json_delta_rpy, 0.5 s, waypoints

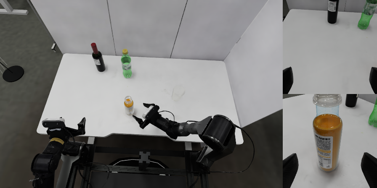R 219 15 123, 52 76 -38, 82 -57 -1, 83. L 107 312 240, 85 1 -53, 5 -100 5, 99. Camera -102 -1 940, 46 2 -89, 7 -100 2

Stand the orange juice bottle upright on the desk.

{"right": {"position": {"x": 38.0, "y": 63.3, "z": -29.3}, "rotation": {"roll": 0.1, "pitch": -0.3, "yaw": 0.1}}}
